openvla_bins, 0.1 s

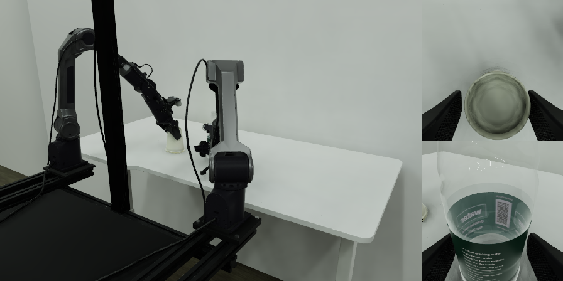R 15 25 1293, -6 -2 100, 100 -2 6, 71. L -143 -27 1360, 41 75 51, 52 27 -81, 65. Camera 476, 0 -95 -32

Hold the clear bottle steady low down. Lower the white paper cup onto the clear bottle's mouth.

129 128 128 128 128 128 143 128 128 128 127 128 128 143
